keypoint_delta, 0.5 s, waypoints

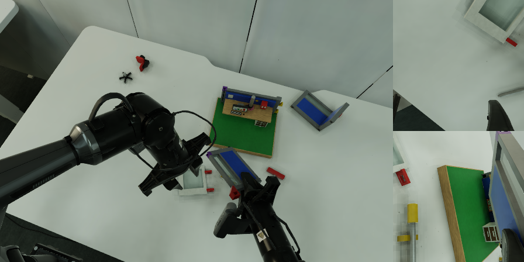R 108 578 128, -20 43 88, 28 -83 48, 12. L -26 545 127, 22 96 -17, 76 -6 65, 38. Camera 733, 0 92 40, 100 0 0

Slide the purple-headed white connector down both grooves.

R535480517515503499522532487 L493530499468510494453506539
